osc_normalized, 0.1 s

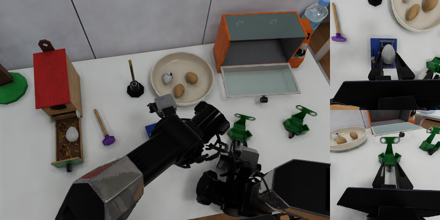R 257 -200 28, 88 -42 -23, -43 -90 0, 26. L 312 -2 79, 55 8 -83, 18 -98 2, 34. Camera 82 49 673, 44 -8 -89, -18 -98 0

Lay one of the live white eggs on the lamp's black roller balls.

[0.000, 0.000, 0.000, 0.000, 0.000, 0.000, 0.46, 0.000, 0.003, -0.009, 0.004, 0.003, -0.001, 0.45]
